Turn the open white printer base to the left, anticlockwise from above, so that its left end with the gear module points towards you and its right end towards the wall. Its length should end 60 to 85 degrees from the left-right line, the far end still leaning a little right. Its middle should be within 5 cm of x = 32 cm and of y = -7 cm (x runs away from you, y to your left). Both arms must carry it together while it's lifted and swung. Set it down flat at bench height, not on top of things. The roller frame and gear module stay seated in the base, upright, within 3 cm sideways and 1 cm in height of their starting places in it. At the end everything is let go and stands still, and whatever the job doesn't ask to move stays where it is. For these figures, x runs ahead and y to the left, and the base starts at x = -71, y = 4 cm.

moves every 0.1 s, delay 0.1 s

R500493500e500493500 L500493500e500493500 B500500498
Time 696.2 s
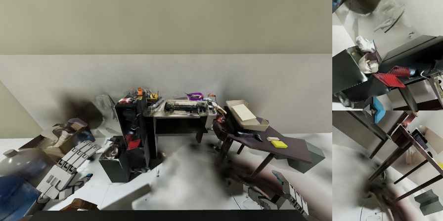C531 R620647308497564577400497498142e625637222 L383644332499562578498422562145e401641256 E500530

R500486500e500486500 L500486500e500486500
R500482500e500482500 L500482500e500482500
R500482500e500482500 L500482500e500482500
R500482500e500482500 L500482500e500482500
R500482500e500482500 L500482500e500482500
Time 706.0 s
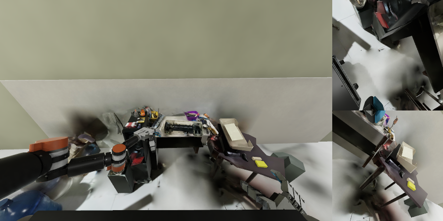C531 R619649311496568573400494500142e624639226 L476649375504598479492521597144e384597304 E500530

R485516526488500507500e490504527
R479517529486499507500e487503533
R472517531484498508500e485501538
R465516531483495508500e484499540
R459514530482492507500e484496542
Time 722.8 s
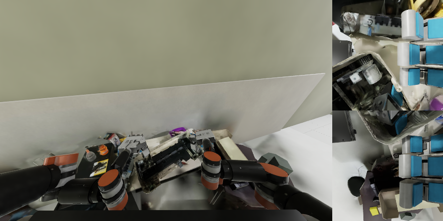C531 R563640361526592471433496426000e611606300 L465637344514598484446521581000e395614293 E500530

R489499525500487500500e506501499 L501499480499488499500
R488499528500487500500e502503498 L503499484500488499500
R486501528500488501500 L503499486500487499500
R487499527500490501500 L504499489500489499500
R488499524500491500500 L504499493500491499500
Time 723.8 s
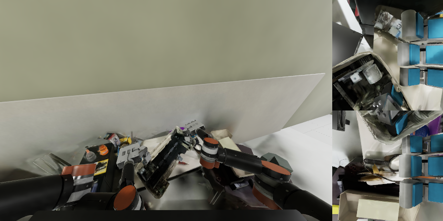C531 R554640381534592480459496409000e612604302 L466637335519597488424522561000e414617285 E500530

hold
B502496506
B503492511
B504487517
B505484520
B505483522
B505482523
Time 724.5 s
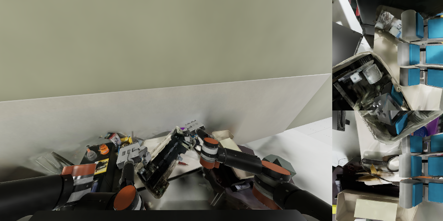C531 R554640381534592480459496409000e612604301 L466637335519597488424522561000e414617285 E500530

B505482523
B505482524
B505482524
B505482524
B505482524
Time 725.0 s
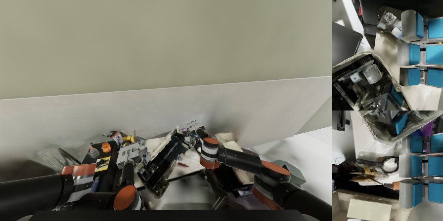C531 R554640381534592480459496409000e612604301 L466637335519597488424522561000e414617285 E500530

B505482524
B505483524
B506483524
B506483524
B506482524
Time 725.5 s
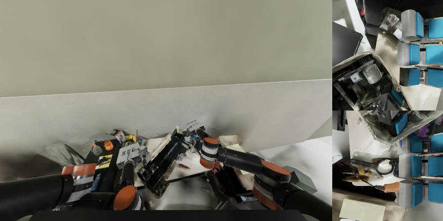C531 R554640381534592480459496409000e612604301 L466637335519597488424522561000e414617285 E500530

B506482524
B506482524
B505482524
B505482524
B505482524
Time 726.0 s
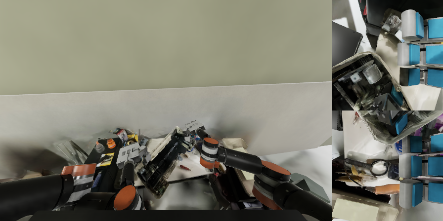C531 R554640381534592480459496409000e612604301 L466637335519597488424522561000e414617285 E500530

B506482525
B506482525
B506482524
B506482524
B506482524
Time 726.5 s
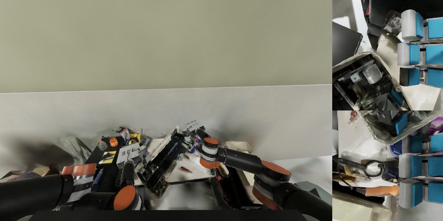C531 R554640381534592480459496409000e612604301 L466637335519597488424522561000e414617285 E500530

B505482524
B505482524
B505482525
B506482525
B506482525
